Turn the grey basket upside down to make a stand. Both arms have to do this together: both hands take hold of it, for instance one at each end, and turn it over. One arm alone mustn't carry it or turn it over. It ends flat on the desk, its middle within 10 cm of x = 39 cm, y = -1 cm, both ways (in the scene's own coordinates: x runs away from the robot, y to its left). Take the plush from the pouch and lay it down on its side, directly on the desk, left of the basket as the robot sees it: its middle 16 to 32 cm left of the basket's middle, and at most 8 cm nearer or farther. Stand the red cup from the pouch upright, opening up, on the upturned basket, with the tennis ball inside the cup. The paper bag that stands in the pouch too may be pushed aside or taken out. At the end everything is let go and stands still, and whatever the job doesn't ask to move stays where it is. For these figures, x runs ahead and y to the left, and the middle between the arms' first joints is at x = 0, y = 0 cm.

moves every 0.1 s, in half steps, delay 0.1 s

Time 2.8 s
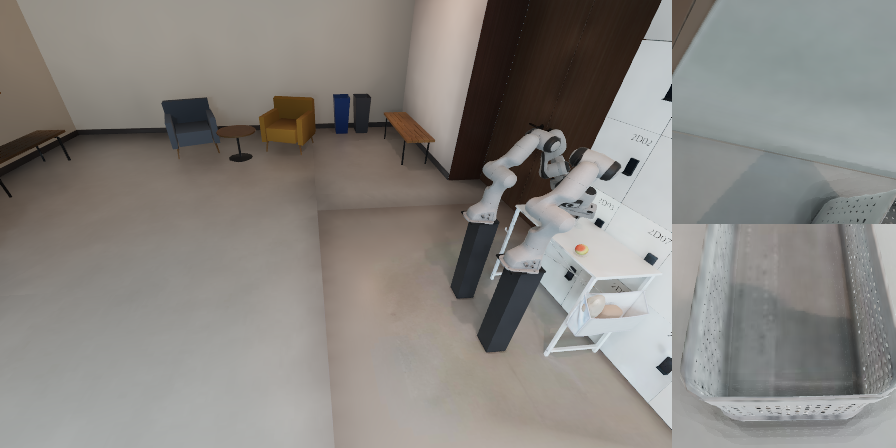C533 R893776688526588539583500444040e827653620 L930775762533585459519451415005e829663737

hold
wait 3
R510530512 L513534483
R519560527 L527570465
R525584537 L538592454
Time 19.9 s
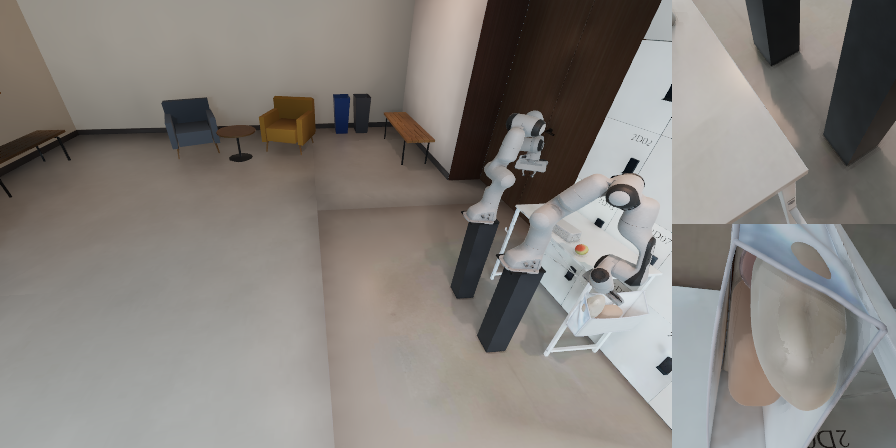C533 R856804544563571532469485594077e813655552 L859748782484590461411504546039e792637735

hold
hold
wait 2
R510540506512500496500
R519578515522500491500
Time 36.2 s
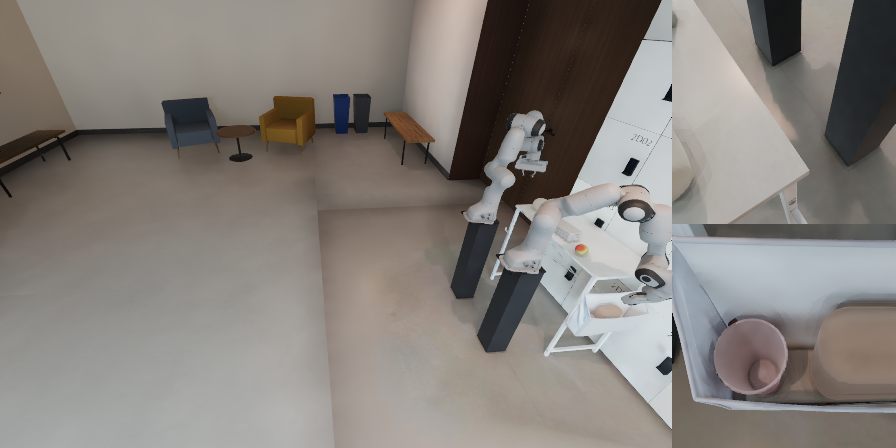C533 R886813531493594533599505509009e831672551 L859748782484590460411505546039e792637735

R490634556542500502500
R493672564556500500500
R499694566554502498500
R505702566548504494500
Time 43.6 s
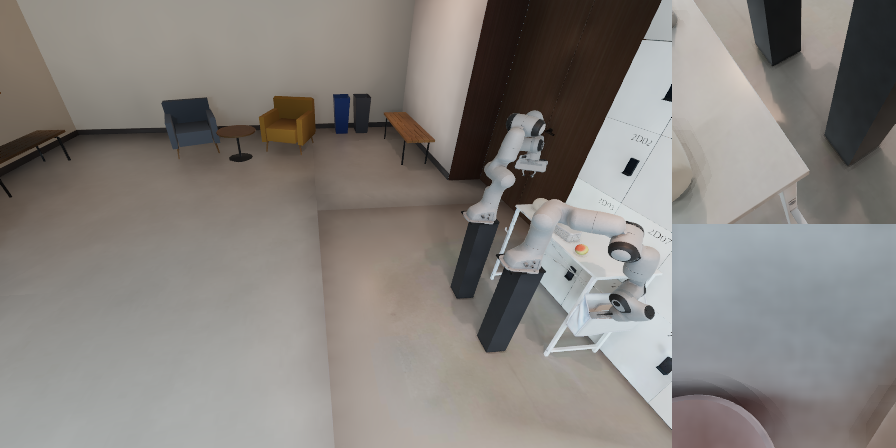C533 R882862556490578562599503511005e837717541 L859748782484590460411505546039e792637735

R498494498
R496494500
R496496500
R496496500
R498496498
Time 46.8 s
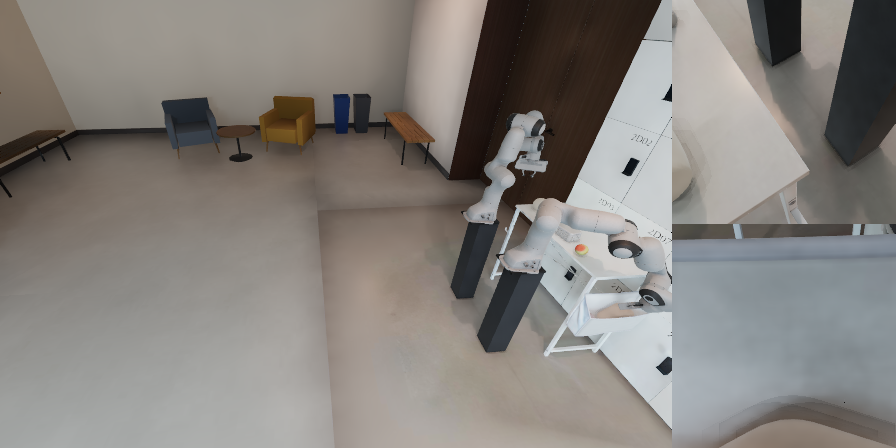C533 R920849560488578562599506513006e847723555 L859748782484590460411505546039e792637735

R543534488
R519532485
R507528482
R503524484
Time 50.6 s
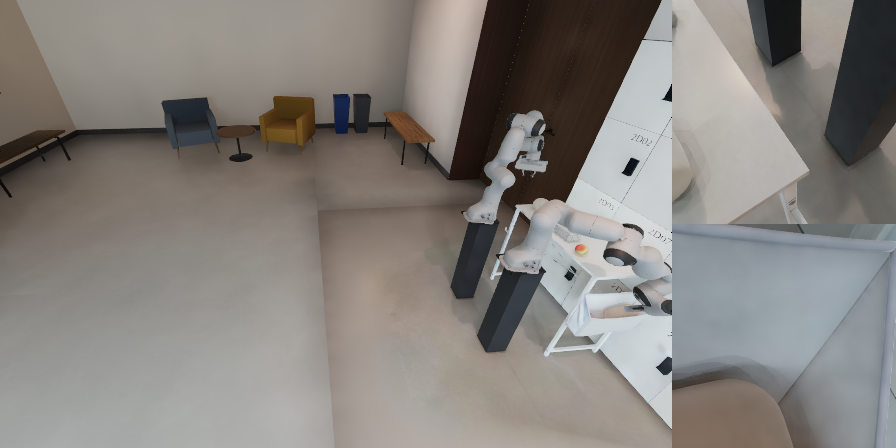C533 R932842549540570559591466479034e837720541 L859748782484590460411505546039e792637735

R325412433471458563534
R330416439469458565524
R342420448469460563507
R369432461474470549500
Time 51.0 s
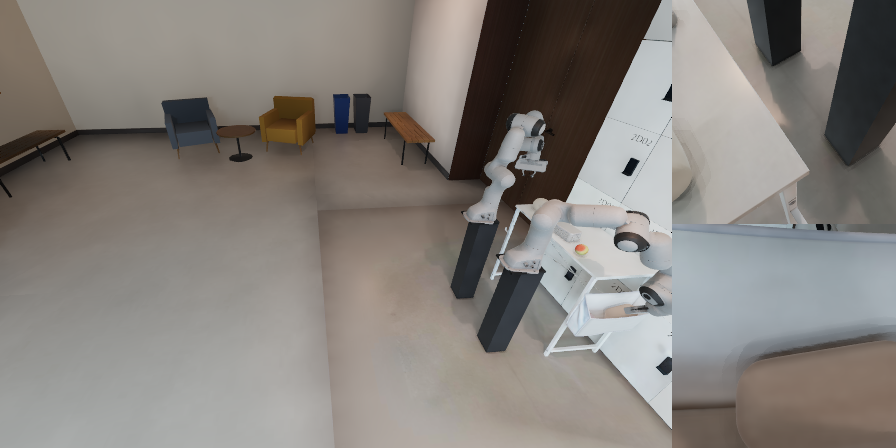C533 R912835539513582556599485498079e837702541 L859748782484590460411505546039e792637735

R389444469480480537500
R425460481487490521500
R450472490491494514500
R470480495496498508500
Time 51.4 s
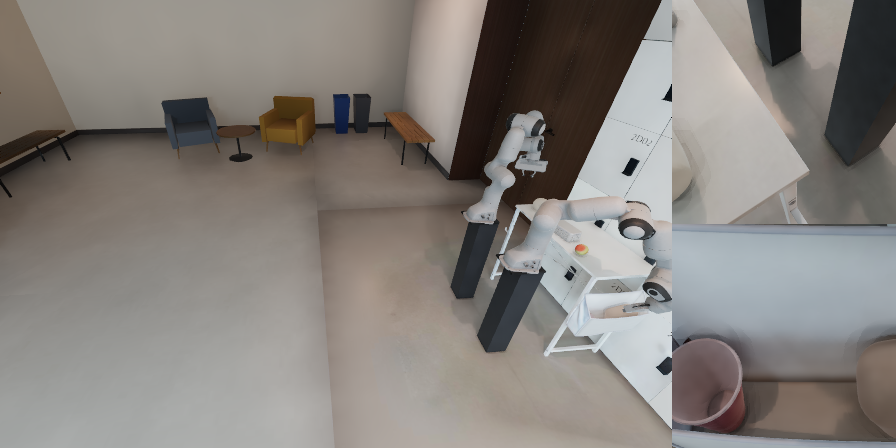C533 R896828533490587548599506511078e838690546 L859748782484590460411505546039e792637735

R482484497496498506500
R488484498496498506500
R490484496496498506500
R492484496
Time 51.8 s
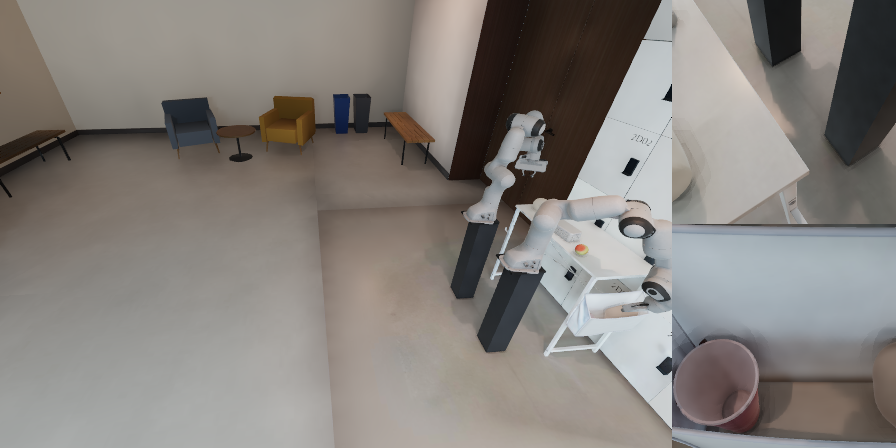C533 R893827533488587547599507512078e837689547 L859748782484590460411505546039e792637735

R496488498
R498494500
hold
hold
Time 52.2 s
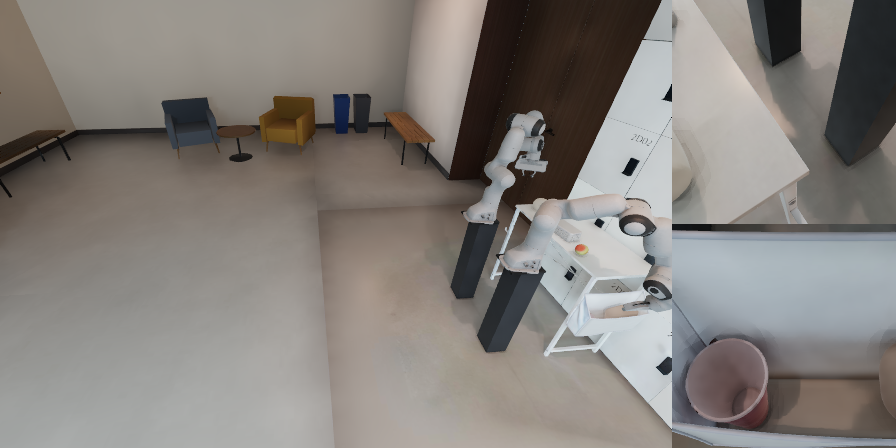C533 R893825533486588546599509512078e837687547 L859748782484590460411505546039e792637735

R498504500
R500504498
hold
R502504498
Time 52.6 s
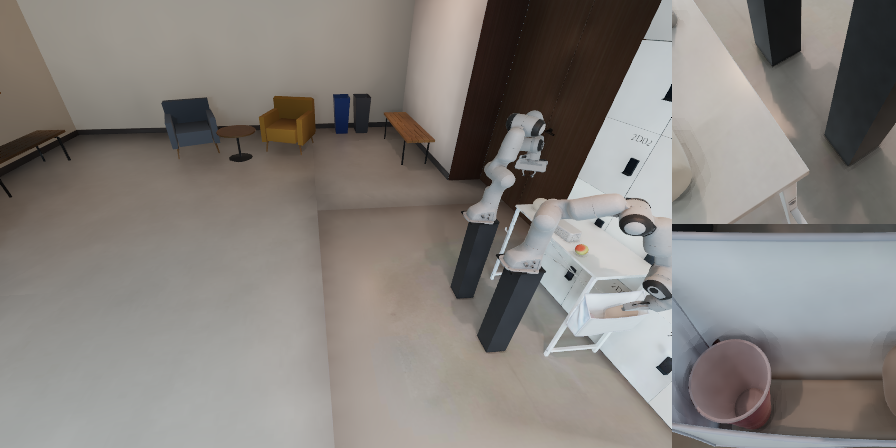C533 R892825533486588546599510513078e837687547 L859748782484590460411505546039e792637735

R502502500
R502502500
R502502500
R502502500
R502502500
R502502500
R502502500
R502502500
R502502500
R502502500
R500506502e498506494
R492518510504498502500e496514488
R479532523508496508500e491528476
R466548537512494512500e482542459
R456560548515494515500e472558445
R454566554517494515500e461570432
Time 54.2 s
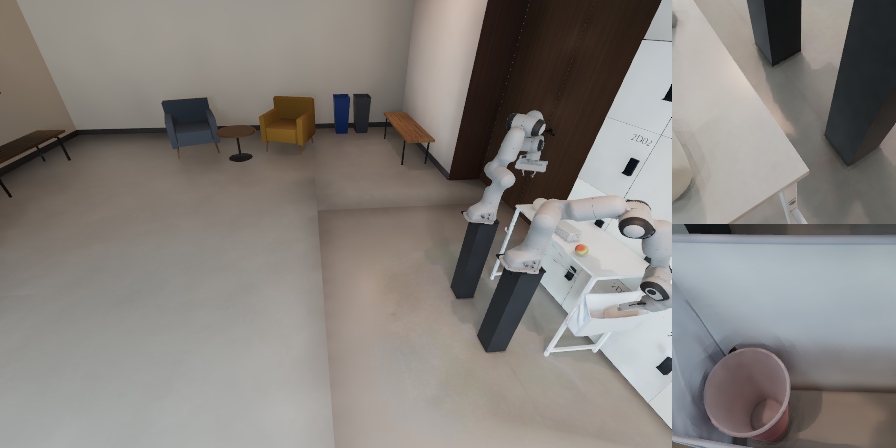C533 R889829537479586547598514517078e836690545 L859748782484590460411505546039e792637735

R456566558519494515500e451582426
R466562561517494513500e441590422
R478552557516494509500e431596421
R494542548514498503500e421600425
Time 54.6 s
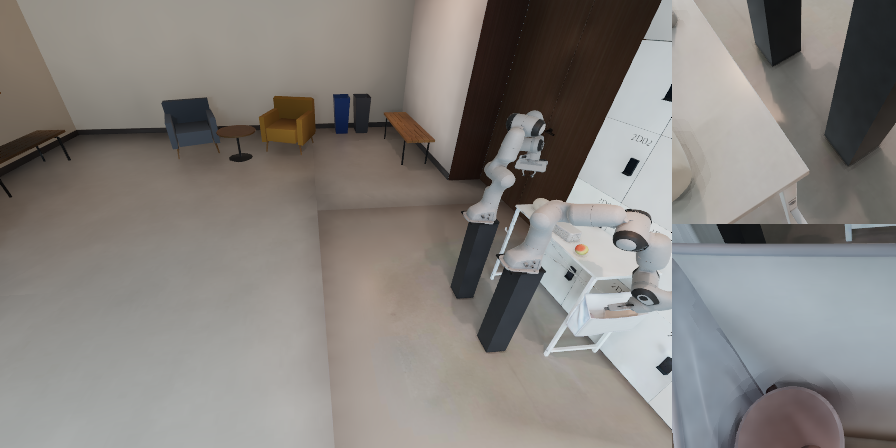C533 R880838546468580552594521525078e830699536 L859748782484590460411505546039e792637735

R511532536510500496500e415600430
R525520519506506492500e409600436
R538510502500510488500e406596444
R545500486497514486500e406592454
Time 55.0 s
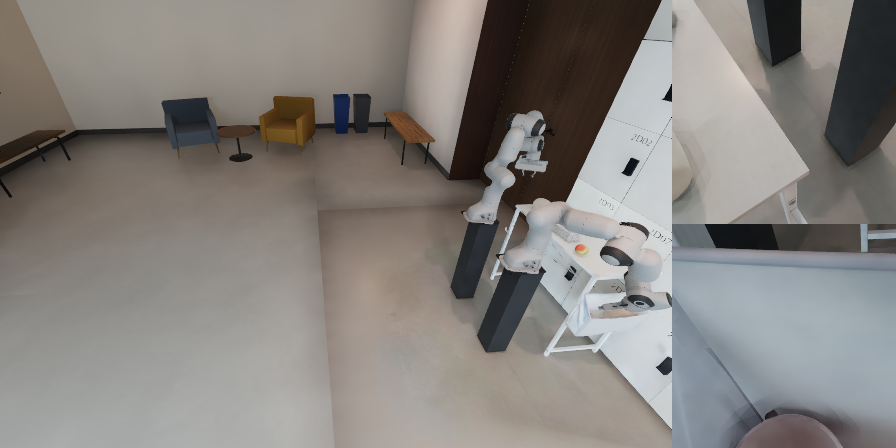C533 R880842551467578552593520529078e819711526 L859748782484590460411505546039e792637735

R549494472495516484500e409586462
R548488464495520484500e417578471
R544488462495520484500e427568479
R537488465494518488500e441556486
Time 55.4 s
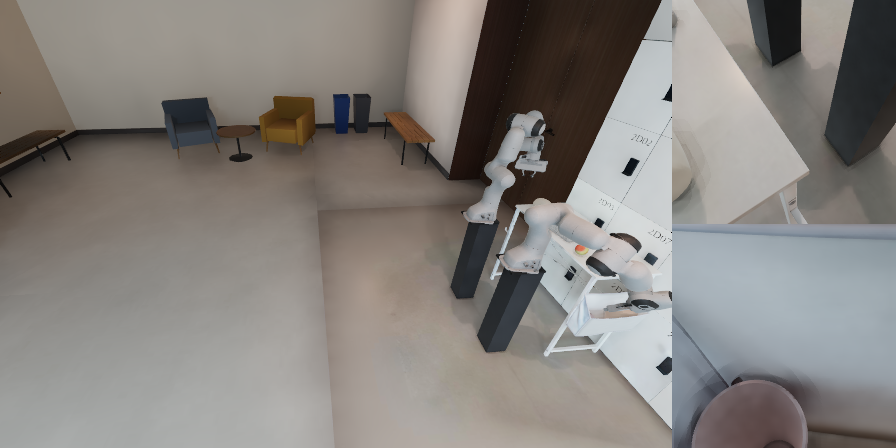C533 R886841547475583549596515524078e808721521 L859748782484590460411505546039e792637735

R527492477498514492500e458544492
R518494493500510494500e474530497
R512498502502506496500
R510498508
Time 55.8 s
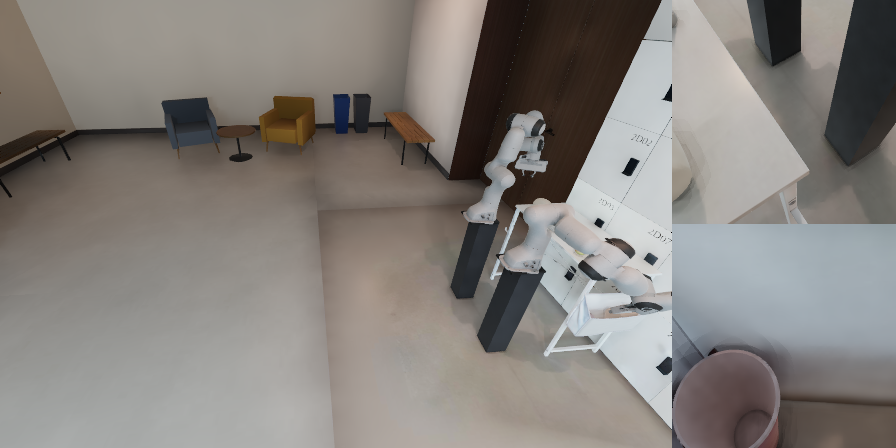C533 R889840542482586548598511518078e802726519 L859748782484590460411505546039e792637735

R508496508
R508496506
R504496504
hold
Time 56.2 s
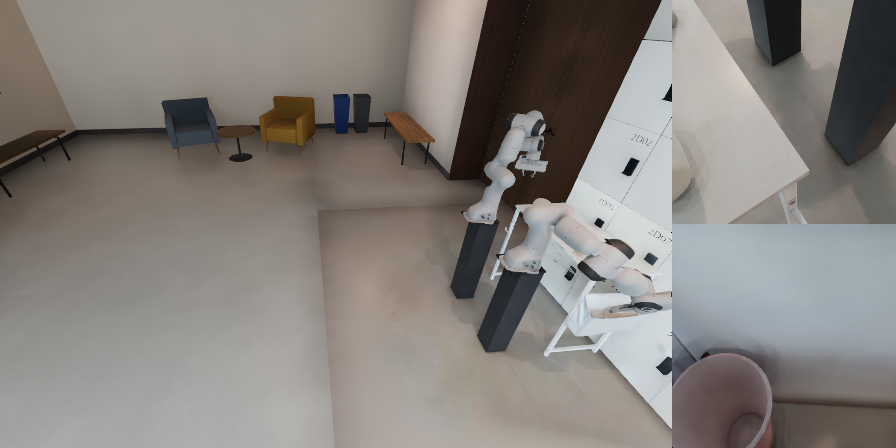C533 R890840543483586548598510517078e801727519 L859748782484590460411505546039e792637735

hold
hold
hold
hold
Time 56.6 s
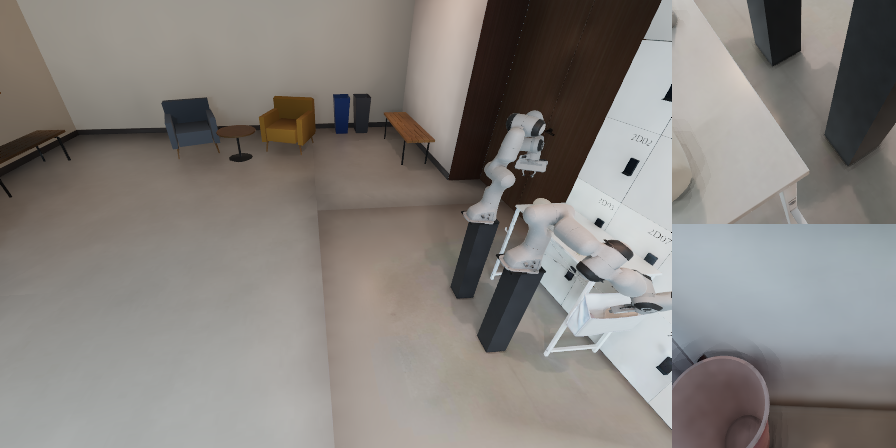C533 R890840543484585549598510516078e800728519 L859748782484590460411505546039e792637735

hold
R495538524500498502495
R488576546500500502495
R483618569500500502494
R483646583498500500494e565556537
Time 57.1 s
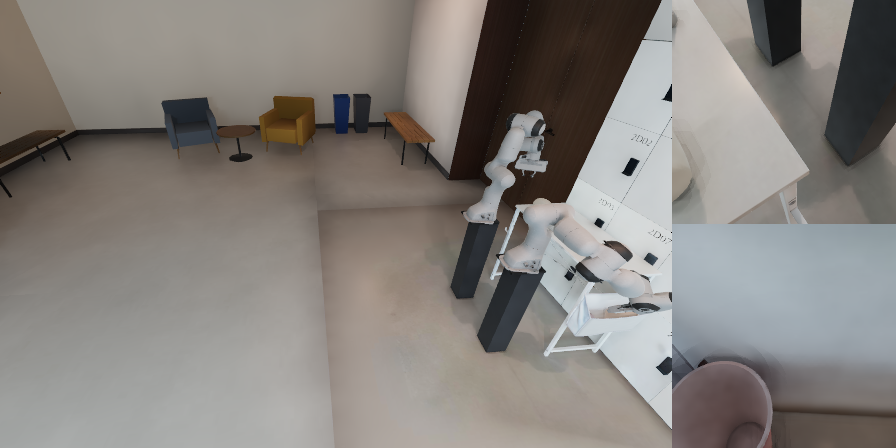C533 R888844546482585550598511517070e801730520 L859748782484590460411505546039e792637735

R489642578498502498494e574550541
R493626562
R501592536496500498496
R507566518496500498495
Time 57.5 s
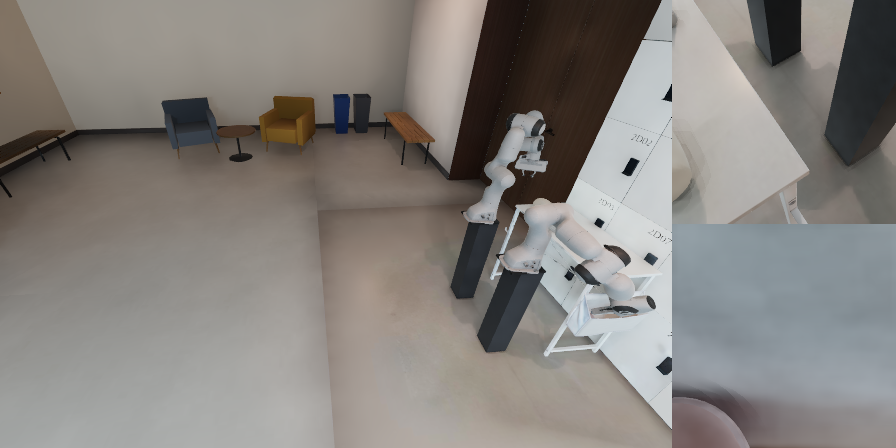C533 R884863560482584550598511517063e807739525 L859748782484590460411505546039e792637735

R506548504e555498526
R506540498498502496506e555486524
R504528490498500496494
R500500500500500500500
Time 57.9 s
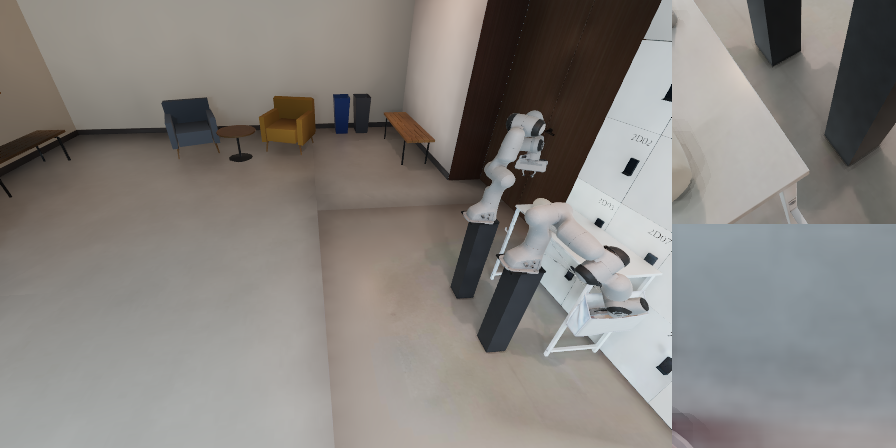C533 R884870563482584551598512516056e811743528 L859748782484590460411505546039e792637735

R500500500500500500504
R500500504500500500512
hold
R500498496
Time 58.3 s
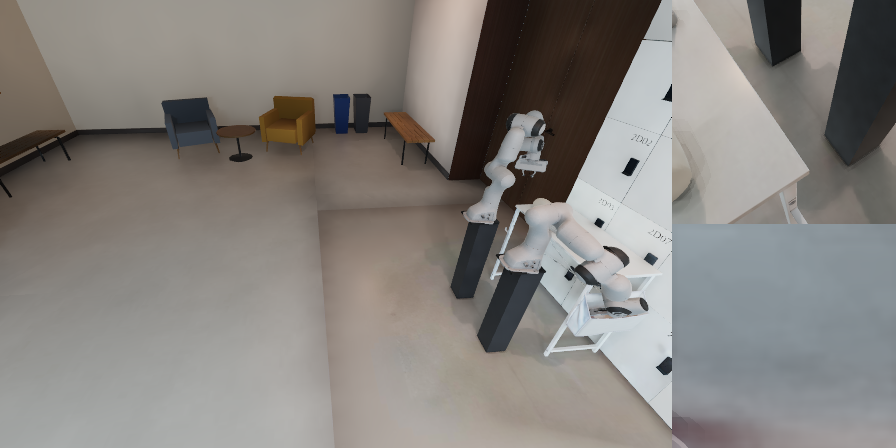C533 R884870564482584551598512516057e811743528 L859748782484590460411505546039e792637735

R500496496
R500496496
R500496496
R500496496
R500496496
R500496496
R500496496
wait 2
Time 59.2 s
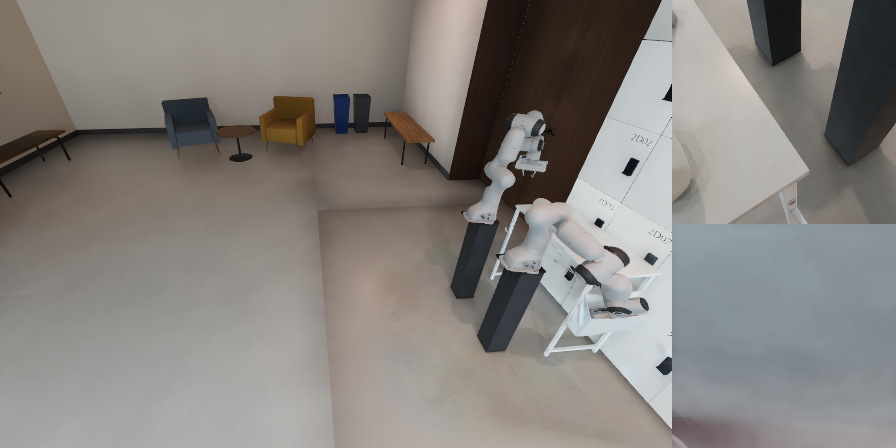C533 R884870563482584551598511516057e811743528 L859748782484590460411505546039e792637735

hold
hold
hold
hold
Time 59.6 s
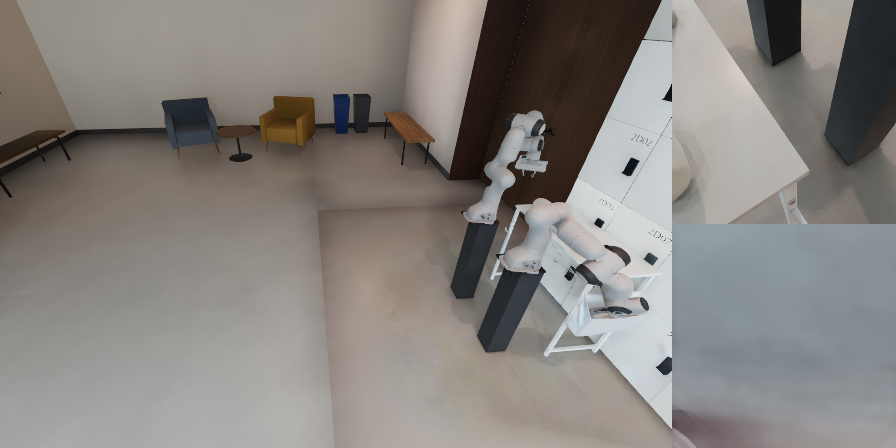C533 R884870563482584550598512516057e812742527 L859748782484590460411505546039e792637735

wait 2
R502504498
R504506496498500502500
R508508494e532486511
R510510492496498504500e543482516
R512512488496496504506
R516510489494494504506
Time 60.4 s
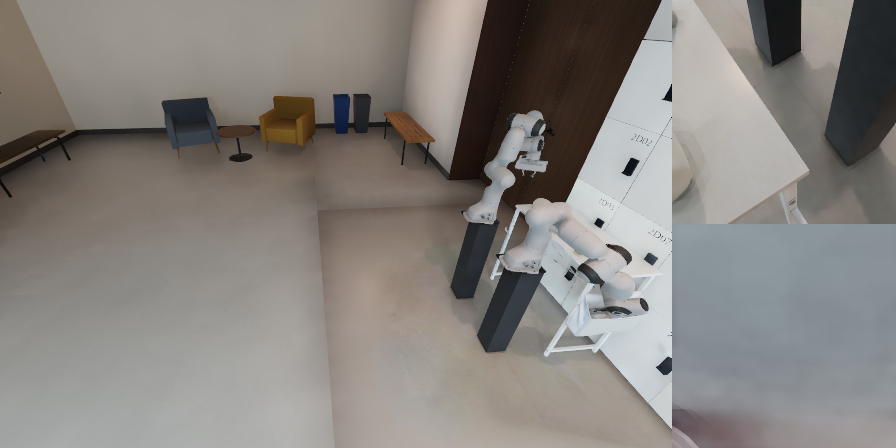C533 R883870563481584550598514514058e814740528 L859748782484590460411505546039e792637735

R514508493496494500500e537490518
R510508496e527494515
R500500500500500500500
hold
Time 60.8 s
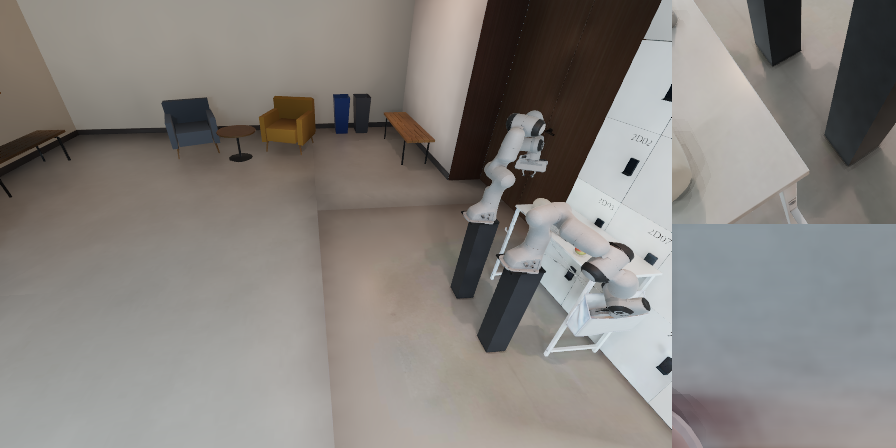C533 R885871562480585549598515513062e817739529 L859748782484590460411505546039e792637735

R494492506
R496492510
R496492512
R496494512
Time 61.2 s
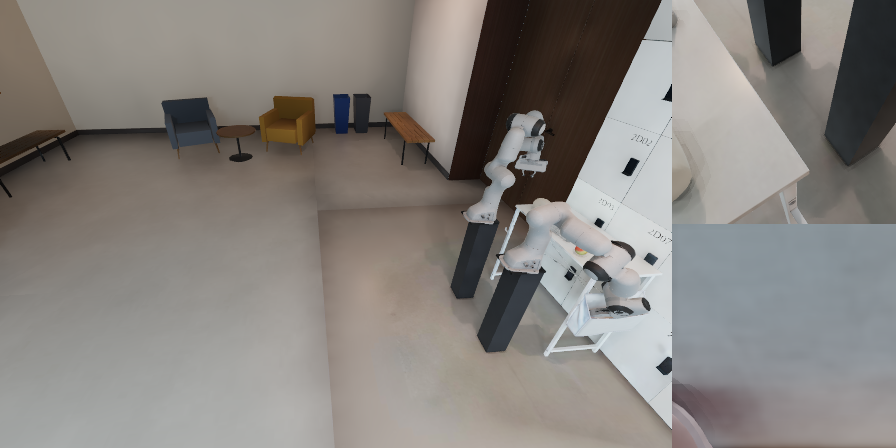C533 R884870561480586548598516513062e819737530 L859748782484590460411505546039e792637735

R496494512
R498494512
R498494512
R498494512
R498494512
R498494512
R501494514504498498500
R505494516506498498500
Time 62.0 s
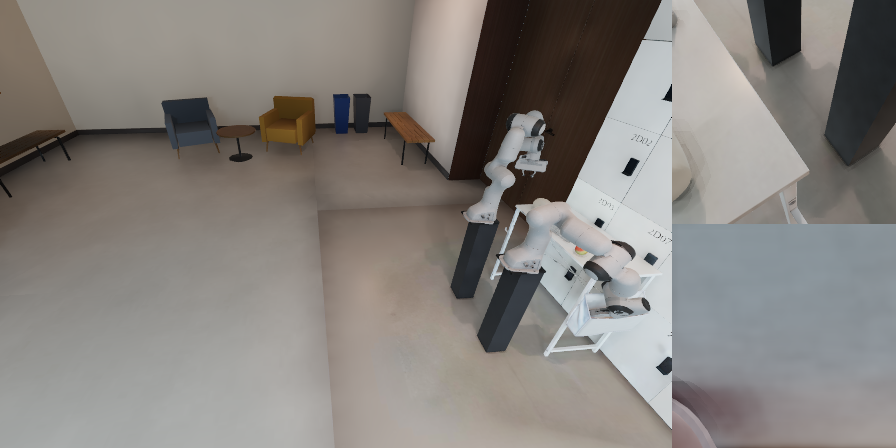C533 R884870561480585548598516513062e819737529 L859748782484590460411505546039e792637735

R507496518508498498500
R511496520510498498500e520494511
R511498522512498498500e523496513
R515498521512498498500
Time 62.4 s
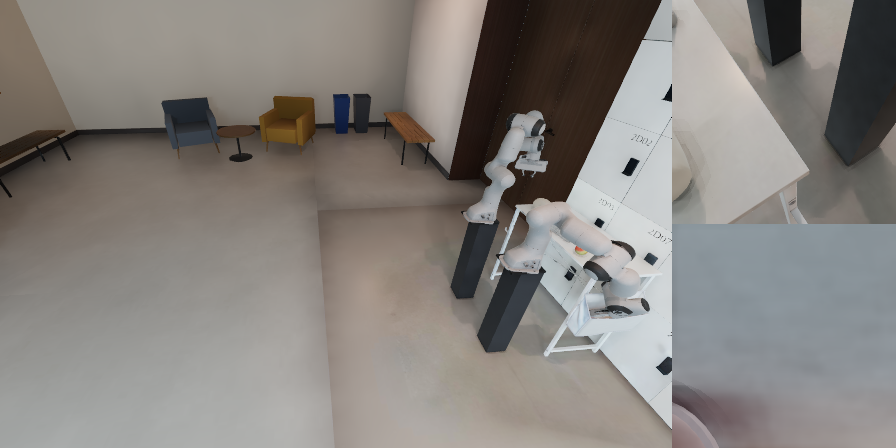C533 R883870562480584550598514515062e819737529 L859748782484590460411505546039e792637735

R513502517510496498500
R500500500500500500500
hold
R500500498
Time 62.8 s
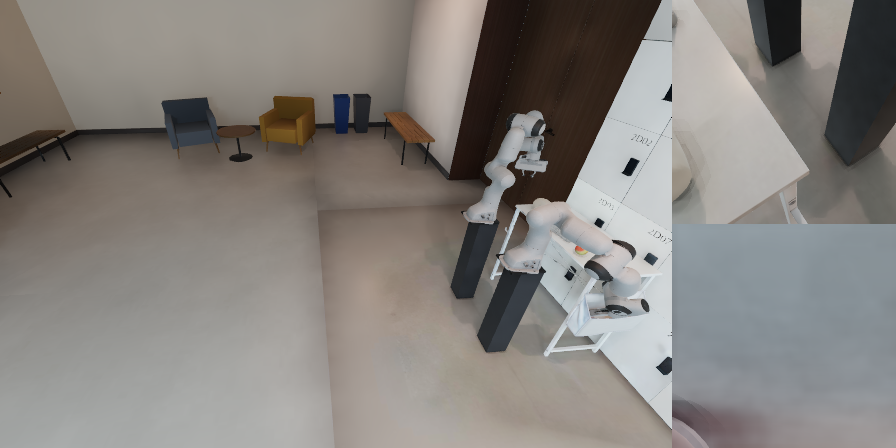C533 R883870563481583552598513515062e819736530 L859748782484590460411505546039e792637735

R502502496
R502504496
R502504494
R504506492
R504506492
R504506492
R504506492
R504506492
R504506492
R504506492
R504506492
R504506492
R504506492
R506508494500502498505
R506508496502504494505
R508510500504506490500
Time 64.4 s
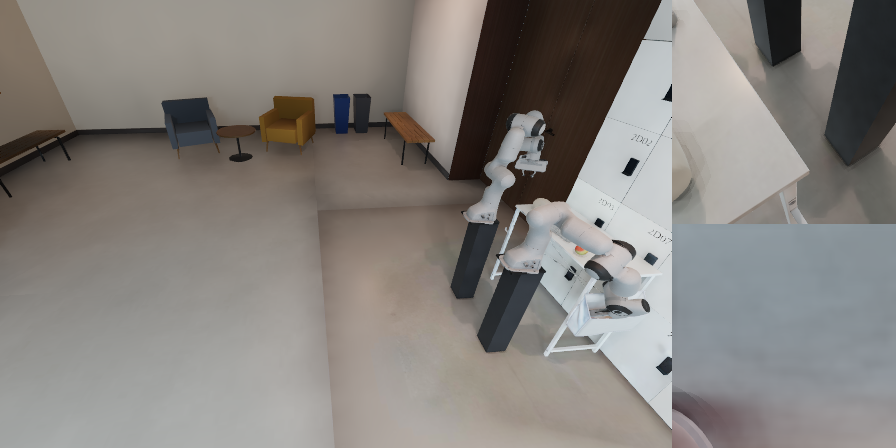C533 R884870562481584551598513515064e819736530 L859748782484590460411505546039e792637735

R510510504504508488500e502502502
R512508506507510484500e502500502
R508508504505508484500
R504508502502504488500
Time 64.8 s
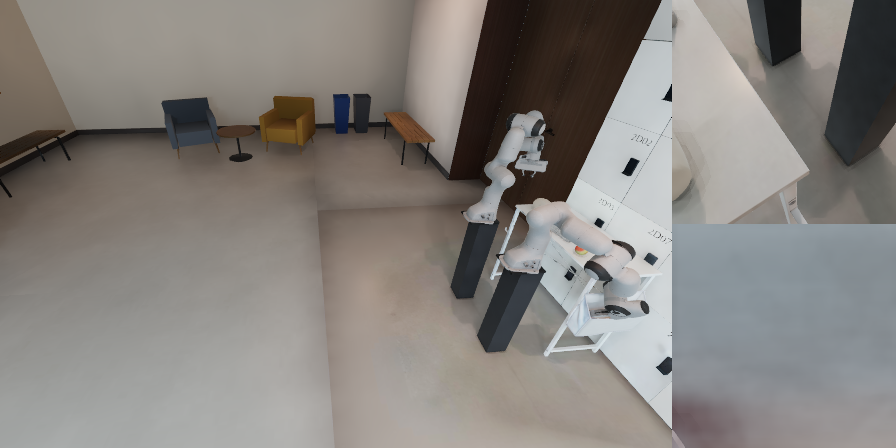C533 R885871562486583554599509512065e819737530 L859748782484590460411505546039e792637735

R500506502500502492500
R498504504e510492502
R498504502e510490502
R496502502
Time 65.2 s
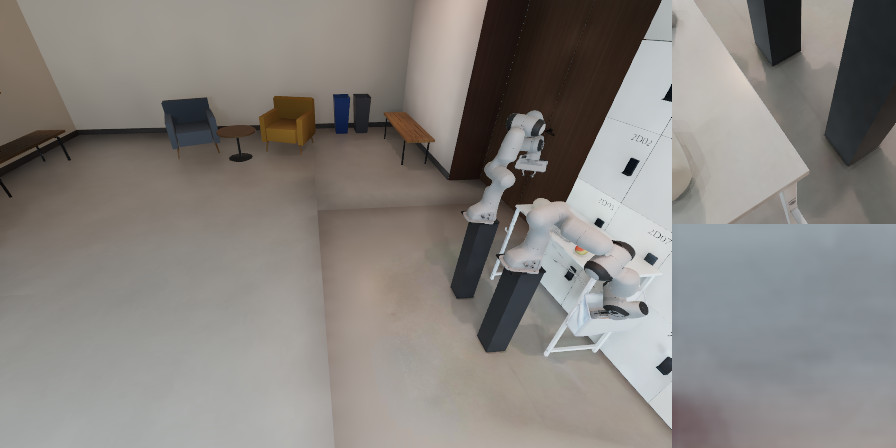C533 R886872562489583555599506511065e820737530 L859748782484590460411505546039e792637735

hold
R496498496
R496496496
R496496496
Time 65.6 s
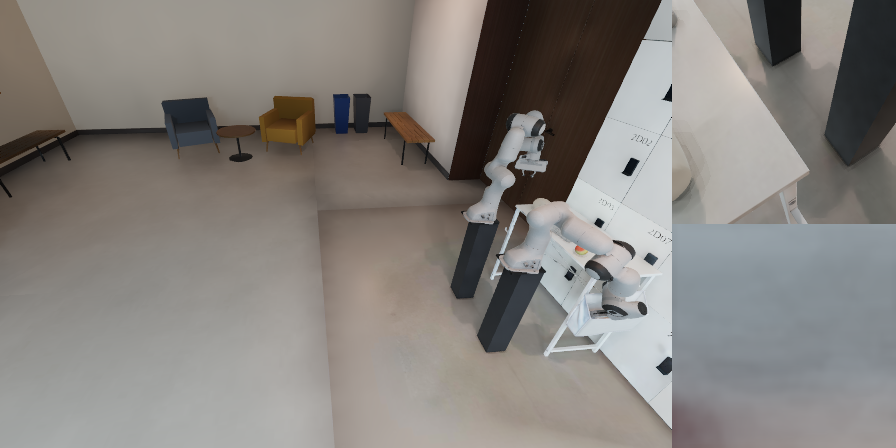C533 R887872563491583555599505510065e820737531 L859748782484590460411505546039e792637735

R494496496
R500500500500500500500
hold
hold
hold
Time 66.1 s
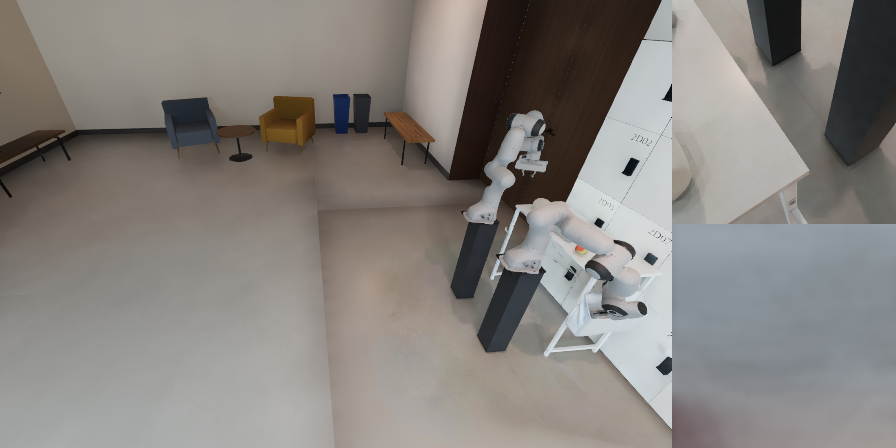C533 R887872563491583555599504510065e821737531 L859748782484590460411505546039e792637735

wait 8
R500500500500500500495
R500500500500500500495
R500500500500500500494
R500500500500500500494
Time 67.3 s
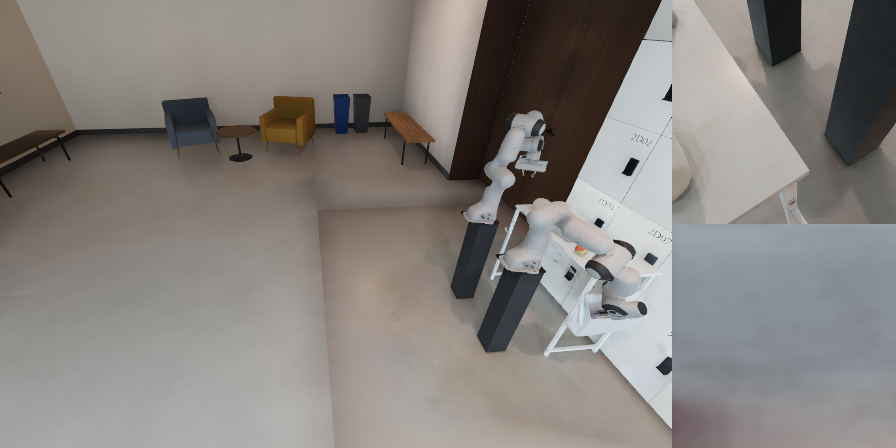C533 R887872563491583555599505510056e821737531 L859748782484590460411505546039e792637735

R500500500500500500494
R500500500500500500494
R500500500500500500494
R500500500500500500494
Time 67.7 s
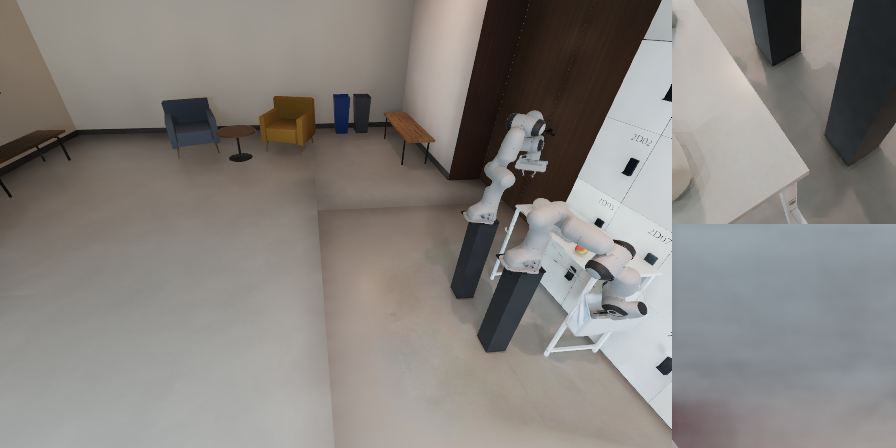C533 R887872563491583555599505510041e821737531 L859748782484590460411505546039e792637735

R500500500500500500494
R500500500500500500494
R500500500500500500494
R500500500500500500494
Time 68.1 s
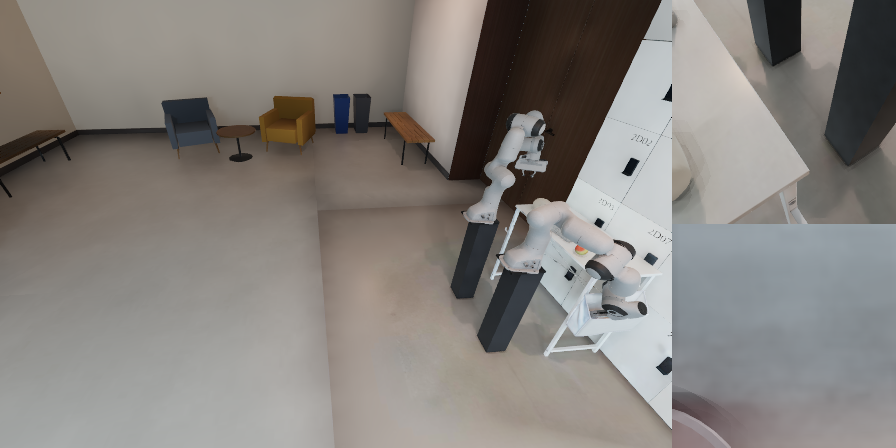C533 R887872563491583555599505510027e821737531 L859748782484590460411505546039e792637735

R500500500500500500494
R500500500500500500494
R500500500500500500495
R500500500500500500494
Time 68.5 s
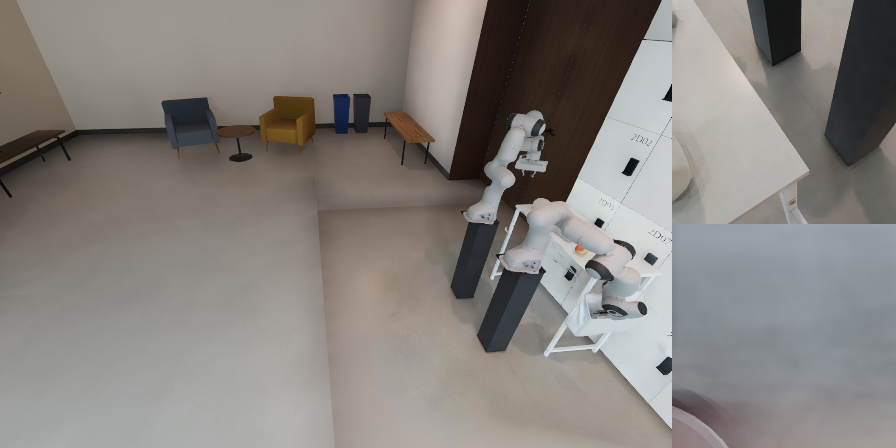C533 R887872563491583555599505510015e821737531 L859748782484590460411505546039e792637735

R500500500500500500495
R500500500500500500495
R500500500500500500495
R500500500500500500495
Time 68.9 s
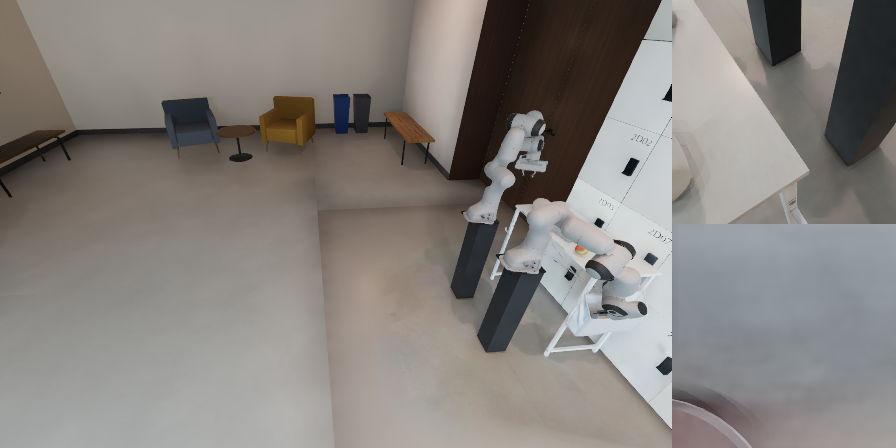C533 R887872563491583555599505510008e821737531 L859748782484590460411505546039e792637735

R500500500500500500495
R500500500500500500507
hold
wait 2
R502486496504500500500
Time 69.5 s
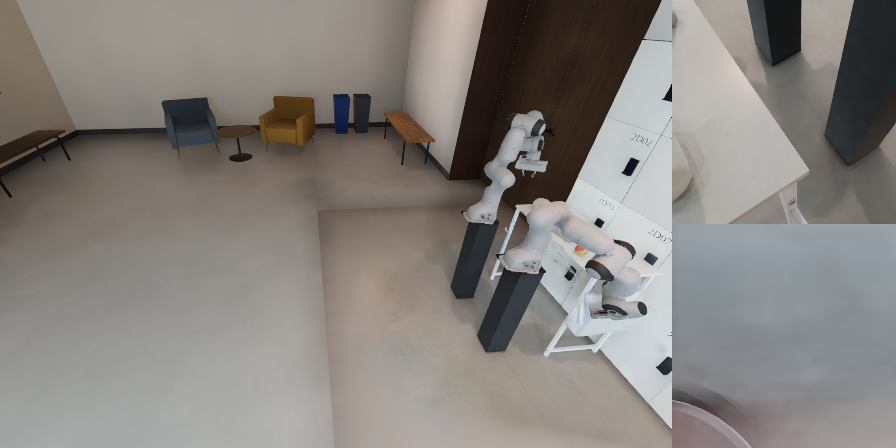C533 R887872563491583555599505510008e821736531 L859748782484590460411505546039e792637735

R504470492510500500500
R509428480514500501500
R513388471518500503500e479424467
R514342463518500503500e470386457
R508312460514498503500
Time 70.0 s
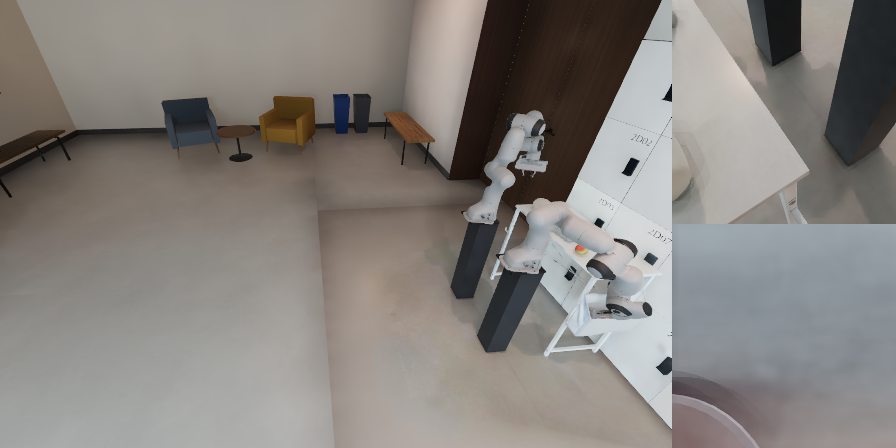C533 R889866560492581559600504509006e820732529 L859748782484590460411505546039e792637735

R499294464508498502500
R490288462504496502507
R481286469504498504500
R477288477504500506500
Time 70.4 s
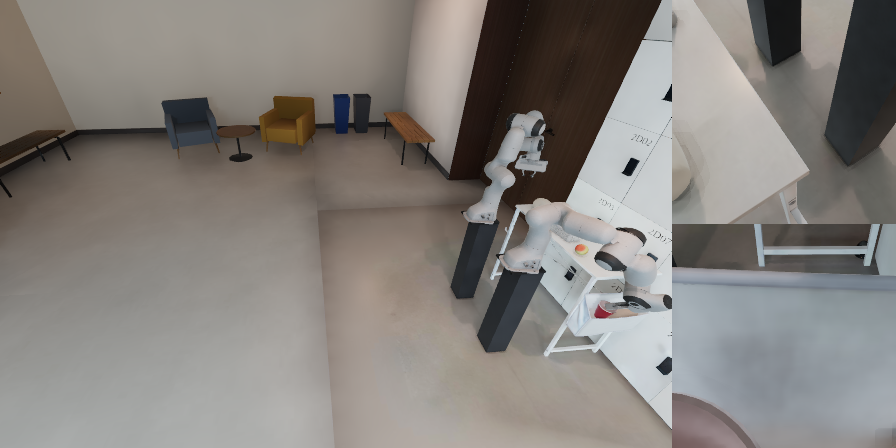C533 R894839553493579561599501510006e816713525 L859748782484590460411505546039e792637735

R475292487502500508500
R474294493502500508500
R476296499500500508500e422370509
R478296501500500508500e421376517
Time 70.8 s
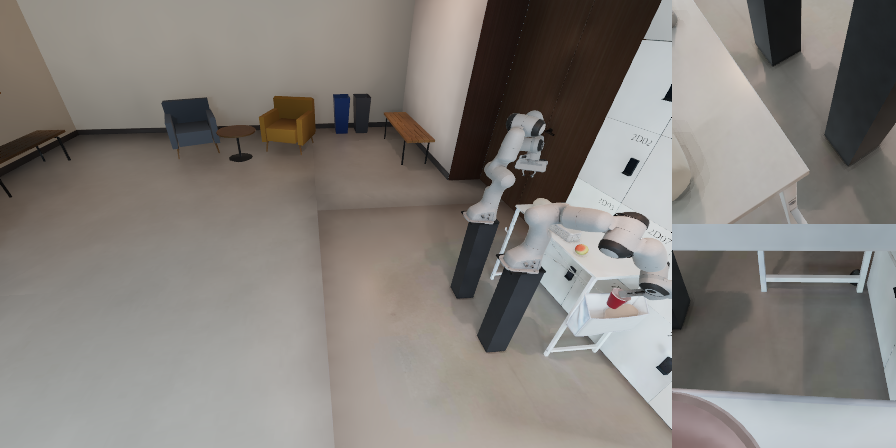C533 R895810549493578562599501510006e808693524 L859748782484590460411505546039e792637735

R480298505500502508500
R482302507500502508500
R485308523498502508500
R488312540498500508500
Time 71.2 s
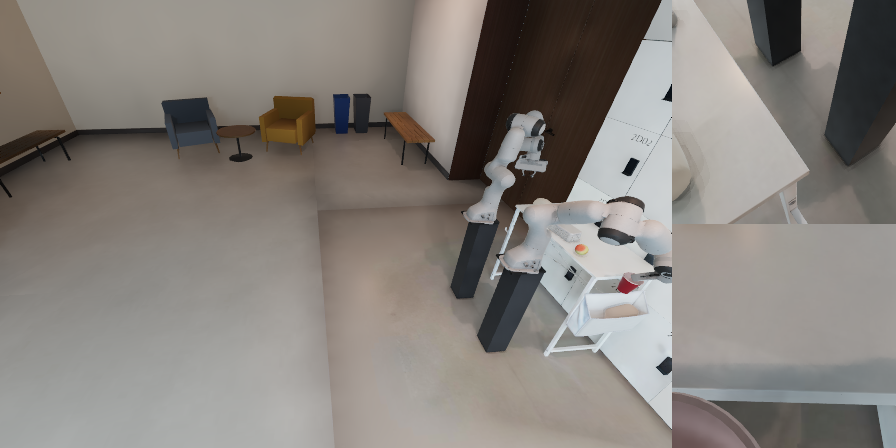C533 R896780550493577563599501510006e799677527 L859748782484590460411505546039e792637735

R487336580496500508500
R481358611494500508500
R470396643494500508500e462426550
R461426663492502510500e466438547
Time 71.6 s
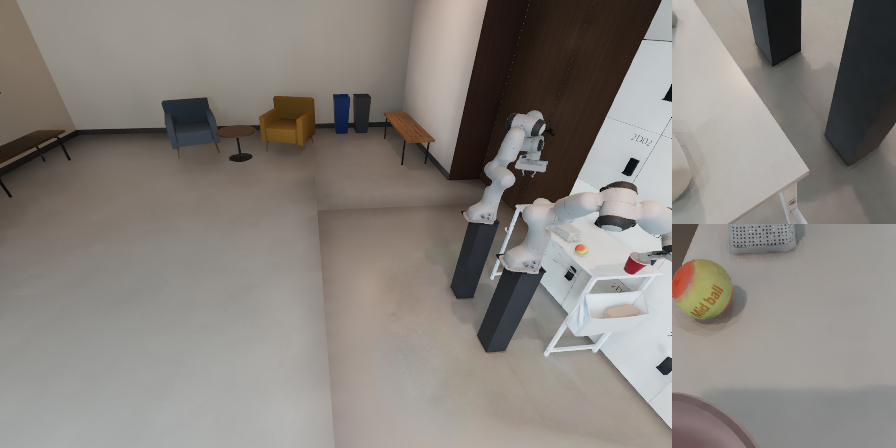C533 R898756562492577563599501511006e795664534 L859748782484590460411505546039e792637735

R459454670492504508500
R459470672492504506500
R459480672492504504500
R461484671490504502500
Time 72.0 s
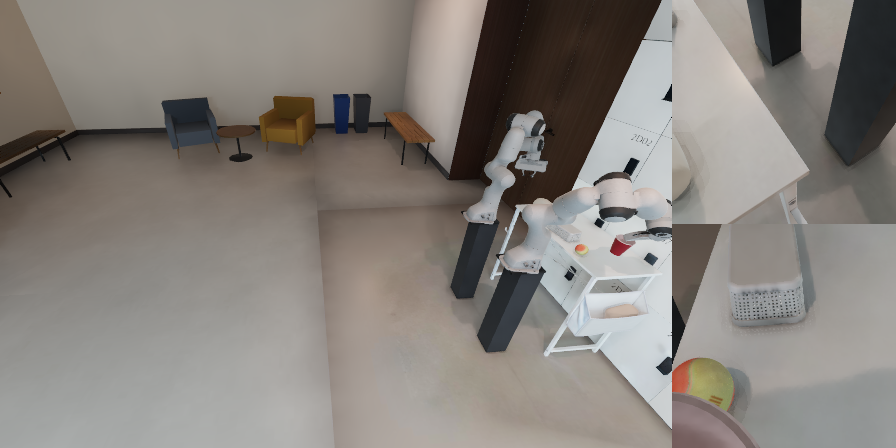C533 R895748590489578562599503513006e794656541 L859748782484590460411505546039e792637735

R465488671490504502500
R469490673490504502500
R471494677490504502500e542478546
R473496677490504502500e554482550
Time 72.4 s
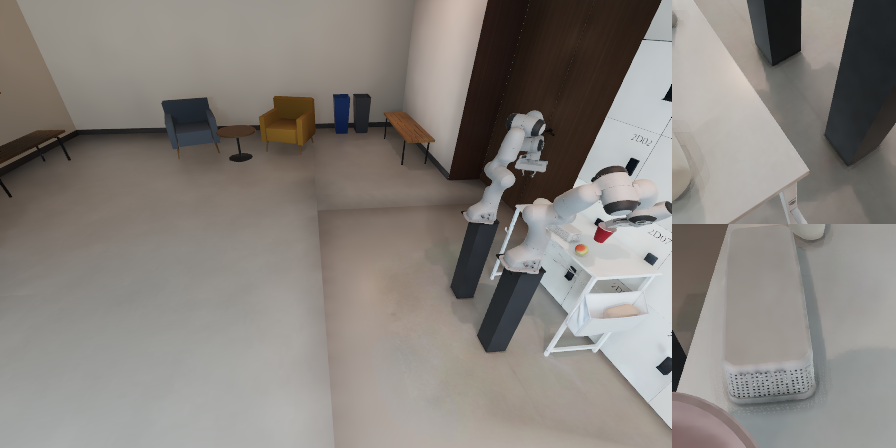C533 R890746617489579560599504513006e798652547 L859748782484590460411505546039e792637735

R475498679490504502500
R477498679492504502500
R481500679492504502500
R485506678492504500500
